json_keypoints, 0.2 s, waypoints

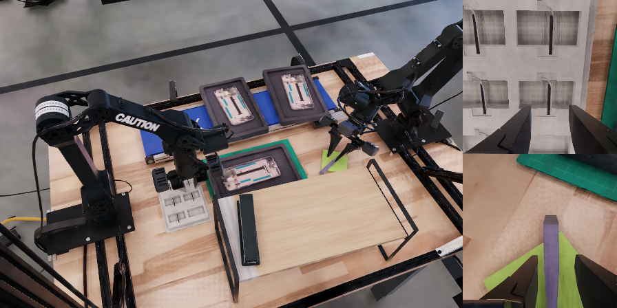R -25 -209 42, -29 60 -75, 90 43 0, 23. L -1 222 53, 0 0 -100, -2 -100 0, 23. Camera -526 279 894, 57 -19 -80, -32 -95 0
{"right": {"points": [9.6, -280.6, 131.4, -44.2, -218.1, 41.7, -5.7, -199.8, 41.5]}, "left": {"points": [-1.1, 221.8, 172.9, -1.5, 200.7, 52.8, -0.9, 243.2, 52.9]}}

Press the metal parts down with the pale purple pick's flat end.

{"right": {"points": [6.5, -276.3, 118.0, -48.1, -210.3, 31.4, -9.8, -192.4, 31.1]}, "left": {"points": [-1.0, 221.7, 172.7, -1.3, 200.1, 52.6, -0.7, 243.7, 52.7]}}
